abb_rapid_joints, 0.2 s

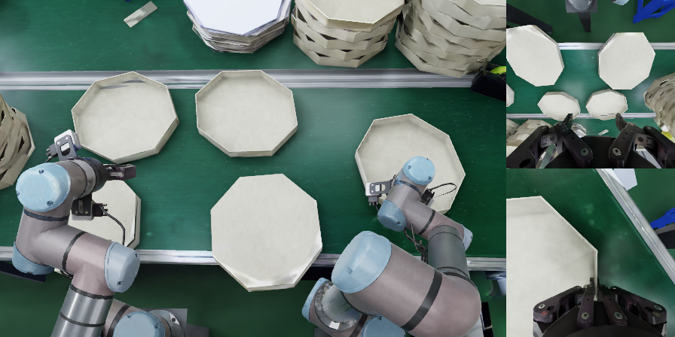R joints 57 -85 134 -139 -91 -86, 404 -406 28, 0 0 -100, -81 58 0, 5. L joints 71 -127 112 -102 -82 -15, 371 359 419, 48 -1 -88, 2 100 0, 88. Camera 2 -7 1334, 38 3 -93, 2 -100 -2
T_ROB_R: MoveAbsJ [57.2,-84.8,133.9,-138.7,-90.6,-86.4], vmax, fine, tool0;
T_ROB_R: g_MoveTo 4.6;
T_ROB_L: MoveAbsJ [71.2,-127.0,111.8,-102.1,-81.8,-15.3], vmax, fine, tool0;
T_ROB_L: g_MoveTo 87.6;

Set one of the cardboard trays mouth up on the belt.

T_ROB_R: MoveAbsJ [57.2,-85.5,133.6,-137.8,-90.5,-86.4], vmax, fine, tool0;
T_ROB_R: g_MoveTo 0.1;
